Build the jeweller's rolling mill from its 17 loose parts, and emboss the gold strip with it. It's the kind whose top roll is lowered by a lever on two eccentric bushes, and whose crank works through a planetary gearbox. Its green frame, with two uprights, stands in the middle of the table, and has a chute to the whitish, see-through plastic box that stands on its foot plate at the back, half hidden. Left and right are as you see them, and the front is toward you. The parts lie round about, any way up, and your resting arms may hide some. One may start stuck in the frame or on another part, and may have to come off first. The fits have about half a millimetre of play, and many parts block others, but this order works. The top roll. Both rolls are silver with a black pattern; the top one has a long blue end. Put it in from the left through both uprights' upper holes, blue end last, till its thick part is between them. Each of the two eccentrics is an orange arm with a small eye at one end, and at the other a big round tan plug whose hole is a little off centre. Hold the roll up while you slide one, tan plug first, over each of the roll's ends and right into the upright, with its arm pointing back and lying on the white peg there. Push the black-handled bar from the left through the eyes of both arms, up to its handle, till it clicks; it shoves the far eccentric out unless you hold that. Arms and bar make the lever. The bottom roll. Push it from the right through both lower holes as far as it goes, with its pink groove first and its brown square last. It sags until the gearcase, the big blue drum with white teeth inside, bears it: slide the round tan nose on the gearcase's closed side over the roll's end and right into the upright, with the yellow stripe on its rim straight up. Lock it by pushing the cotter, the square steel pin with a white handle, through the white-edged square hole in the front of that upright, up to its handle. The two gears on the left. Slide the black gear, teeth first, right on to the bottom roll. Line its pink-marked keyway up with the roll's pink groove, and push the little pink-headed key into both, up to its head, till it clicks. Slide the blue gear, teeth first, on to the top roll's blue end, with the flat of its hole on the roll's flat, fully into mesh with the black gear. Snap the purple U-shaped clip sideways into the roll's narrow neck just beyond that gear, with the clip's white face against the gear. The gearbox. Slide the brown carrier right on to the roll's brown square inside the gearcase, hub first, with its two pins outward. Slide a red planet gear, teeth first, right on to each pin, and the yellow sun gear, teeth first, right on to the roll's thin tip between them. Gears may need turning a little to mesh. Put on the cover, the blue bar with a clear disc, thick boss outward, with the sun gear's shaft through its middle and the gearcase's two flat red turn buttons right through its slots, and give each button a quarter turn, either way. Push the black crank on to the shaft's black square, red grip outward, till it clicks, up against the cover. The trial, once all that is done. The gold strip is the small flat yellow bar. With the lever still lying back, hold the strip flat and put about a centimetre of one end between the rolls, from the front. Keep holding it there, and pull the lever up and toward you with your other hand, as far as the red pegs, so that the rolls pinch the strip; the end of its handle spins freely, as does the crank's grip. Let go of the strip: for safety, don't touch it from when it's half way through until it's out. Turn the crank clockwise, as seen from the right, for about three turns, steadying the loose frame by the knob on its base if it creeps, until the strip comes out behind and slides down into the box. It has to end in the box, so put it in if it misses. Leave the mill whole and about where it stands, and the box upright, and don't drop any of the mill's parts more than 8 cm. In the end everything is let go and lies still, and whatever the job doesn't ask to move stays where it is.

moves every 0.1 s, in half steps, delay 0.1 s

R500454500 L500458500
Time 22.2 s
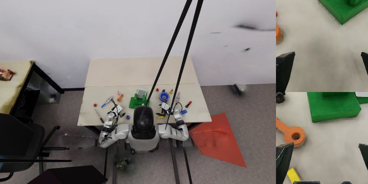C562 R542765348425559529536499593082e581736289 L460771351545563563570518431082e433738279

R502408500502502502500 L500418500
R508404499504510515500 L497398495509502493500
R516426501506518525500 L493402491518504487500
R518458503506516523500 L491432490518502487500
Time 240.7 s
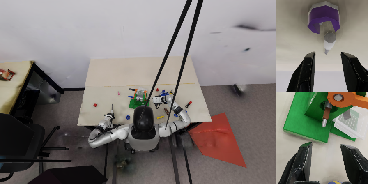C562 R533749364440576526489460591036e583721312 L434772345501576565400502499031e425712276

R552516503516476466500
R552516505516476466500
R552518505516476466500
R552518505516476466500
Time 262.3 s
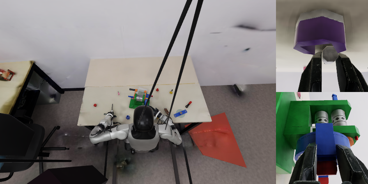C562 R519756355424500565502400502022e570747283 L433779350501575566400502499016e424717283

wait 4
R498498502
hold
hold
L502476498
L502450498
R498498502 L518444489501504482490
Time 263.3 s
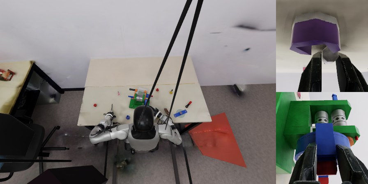C562 R519756355424500565502400502022e570747283 L432778349500576565400500499016e424715282

L534446492510506465490
L556456491512506455490
L576464493510508455490
L563474501507508469490
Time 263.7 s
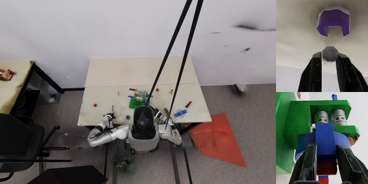C562 R519756355424500565502400502022e570747283 L440771345518573566402522502016e425710277

L565480497504508474490
L574484496502508474490
L590484493501508470490
R498498502 L563486497502504478490
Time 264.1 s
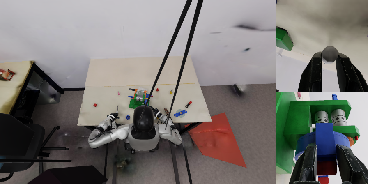C562 R519756355424500565502400502022e570747283 L451769344531569565407536507016e425712276

L564484493500506478490
L571480490500508476490
L587476489501510472490
L564482491500506478490
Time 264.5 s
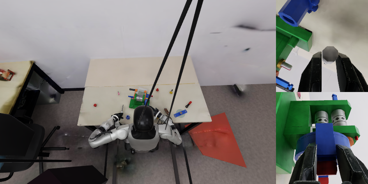C562 R519756355424500565502400502022e570747283 L463767343542565564412547511016e425714277

L564484491499506480490
L573484488497508479490
L591478487498512475490e498526524
L565486487497508481490
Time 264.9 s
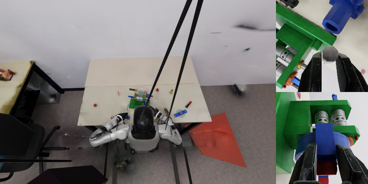C562 R519756355424500565502400502022e570747283 L474764342552559562418556516016e425718279

L565490485495508483490
L573490486495508483490
L585484488497510479490
L566494481494508485490
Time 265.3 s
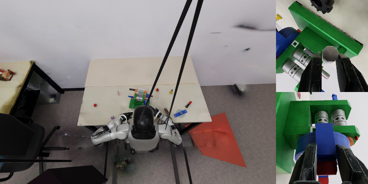C562 R519756355424500565502400502022e570747283 L484762342559555560424562518016e425723282

L554498481494508489490
L549494484496508489490
L549490488498508489490
L543492487497508491490
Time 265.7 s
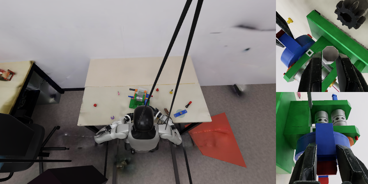C562 R519756355424500565502400502022e570747283 L494762341565552556429568519016e428732285

L537492488499506492490
L530492489499506494490
L526490492501506494490
L526490492501506494490
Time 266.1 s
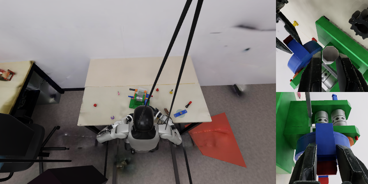C562 R519756355424500565502400502022e570747283 L498762340567551554431570520016e430736287

L526490492499504494490
R498498502 L523492494499504494490
L517492493501504494490
L511492494e507510495
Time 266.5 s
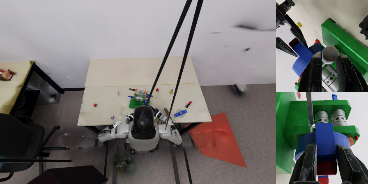C562 R519756355424500565502400502022e570747283 L501761339569549553433571521016e432738288

L509492495
L507492497
L505494497
L505492497
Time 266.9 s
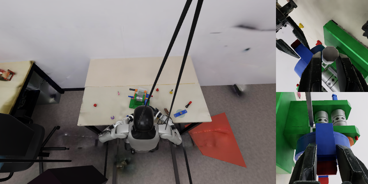C562 R519756355424500565502400502022e570747283 L502761339569549553433571522016e433739287

L505492497
L505492497
L505492497
L505492497
L505492495
L505492495
L505492497
L507490497
L507490497
L507492497
L507492497
L507490497
L507490495
L507490495
L507490495
L507490495
L507490495
L507492497
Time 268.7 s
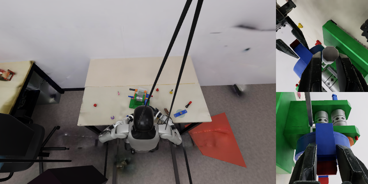C562 R519756355424500565502400502022e570747283 L502761339569549553433571522016e433739287

L505494497
L502498498
L502496498
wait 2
L500498502
L499498504
L501498508500498500490
L502498511
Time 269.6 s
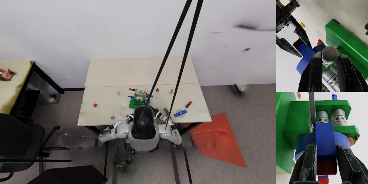C562 R519756355424500565502400502022e570747283 L502760339570548553434571523016e433739287

L503500509500496500490
L503502505
L503502505498494500490
L503502507
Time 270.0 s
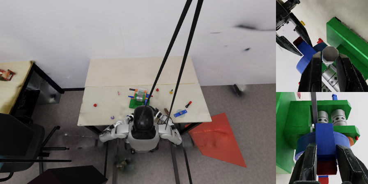C562 R519756355424500565502400502022e570747283 L503760340569548554434572521016e434740288

L505502507500496500490
L505502505500496500490
L503502505500494502490
L505502507500494502490
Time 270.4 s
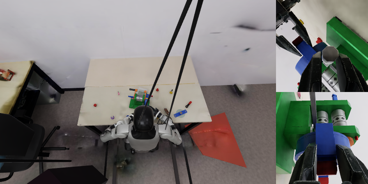C562 R519756355424500565502400502022e570747283 L504760341568548556434572519016e435742288

L507500509502494500490
L509498510502494500490
L506500513
L506500515e515514509
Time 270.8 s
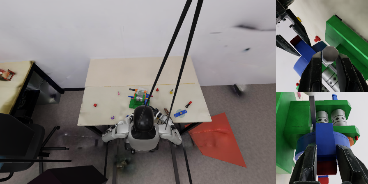C562 R519756355424500565502400502022e570747283 L504760343565549558432571516016e437745289

L506498515e511512508
L503498517
L503496517
L505496517
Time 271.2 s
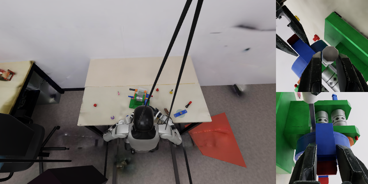C562 R519756355424500565502400502022e570747283 L505761345564549559431570517016e439746291

L505496517
L505496519
L504496515
L505496517
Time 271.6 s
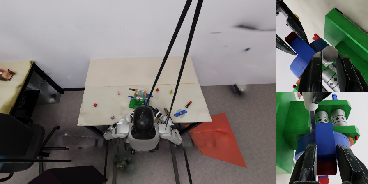C562 R519756355424500565502400502022e570747283 L505761347564549559431570517016e440747293

L505496519
L505498517
L505496517
L505496517
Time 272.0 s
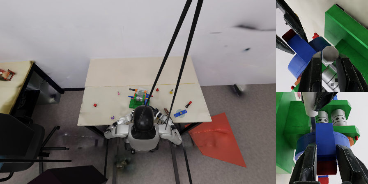C562 R519756355424500565502400502022e570747283 L506761350564549559431570517016e440747295

L503496517
L503496517
L505496519
L505496517
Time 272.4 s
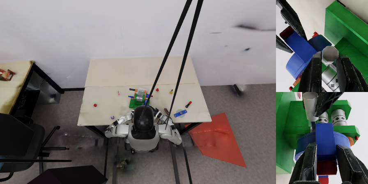C562 R519756355424500565502400502022e570747283 L506761352564549559431570517016e441747298

L505496517
L505496519
L505496517
L505496517
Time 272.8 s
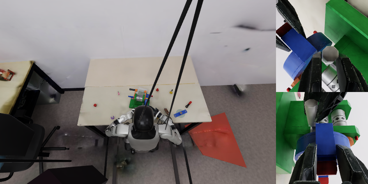C562 R519756355424500565502400502022e570747283 L507761355564549559431570517016e442748300

L505496519
L505496517
L503494517500498498490
L501494518
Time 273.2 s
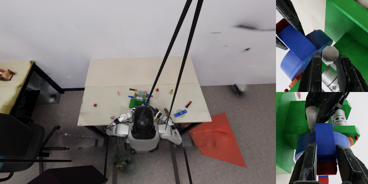C562 R519756355424500565502400502022e570747283 L507761357564549559431571516016e442748302

L501492518
L500494514
L498494510
L499494508
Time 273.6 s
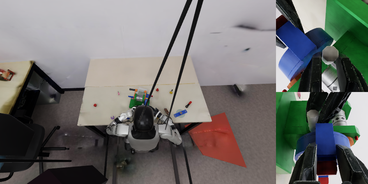C562 R519756355424500565502400502022e570747283 L508761358564549559431571516016e443748303

L499494508
L499494508
L499494508
L499494508
L499494506
L499494506
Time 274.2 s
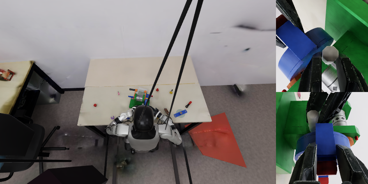C562 R519756355424500565502400502022e570747283 L508761358564549559431571516016e443748303

L499494506
L499494506
L499494506
L499496504
L499496504
L499496504
L499496504
L499496504
L500496502
L500498500
R498498502500500500526 L500498500500500498514
R498498502500500500526 L502498498500500498507
R498498502500500500521
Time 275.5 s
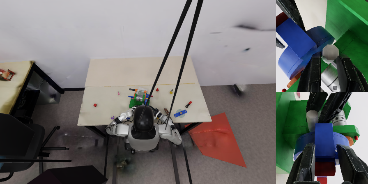C562 R519755355424499565502400501034e570747283 L507760359564548560432572516021e443748303

R500504498 L503506492
R500504498 L501506492
R498504498 L501506492
R498504498 L501506492
R500504498 L493500483
R500506498 L482492473
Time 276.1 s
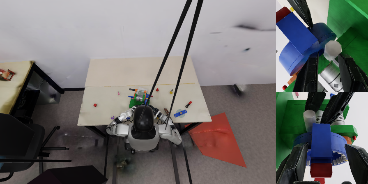C562 R519755356424498565503400501046e570747283 L507759359564547560433572516023e442747303

R500506498 L475486467
R500506498 L477482468
R500506498 L477482468
R500506498 L477484468
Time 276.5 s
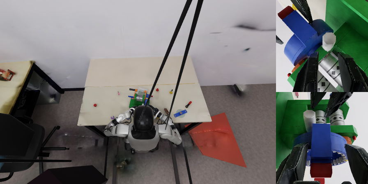C562 R519755356424498565503400501046e570747283 L502756355564547561432571516023e438744299

R500506498 L461508481482496499500
R500504498 L444528495468490497500
R500504498 L455530500470490497500
L449532501469488493500
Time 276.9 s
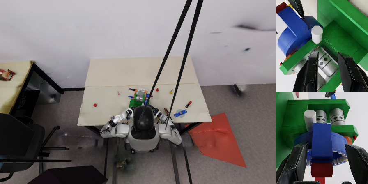C562 R519755356424499565503400501046e570747283 L496757353562553558432573507023e433740296

L440532504463486490500
L449528501471488493500
L449514501472486485500
L437510499471482481500
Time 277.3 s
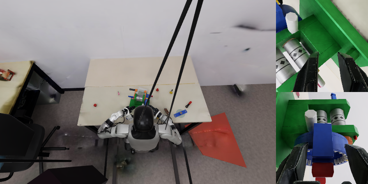C562 R519755356424499565502400501046e570747283 L486762354561559553437577488023e429734293

L420498505468478474500
L419480509473476469500
L446480507484484477500
L450466510492484476500
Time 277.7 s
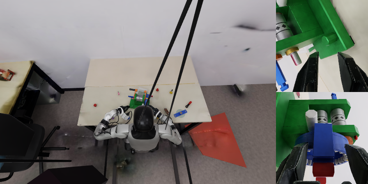C562 R519755355424499565502400501046e570747283 L474762355562559552449580469023e426729290

L448460507494484475500
L442458506494484475500
L452458508498486477500
L462462508501490482500
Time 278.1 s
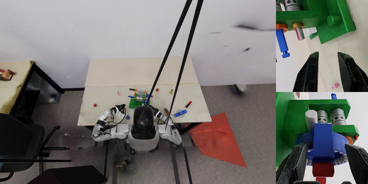C562 R519755355424499565502400501046e570747283 L465755356565551556466586461023e425725287

L469470505500492486500
L473474504500492490500
L477480502499494492500
L482482501499496494500
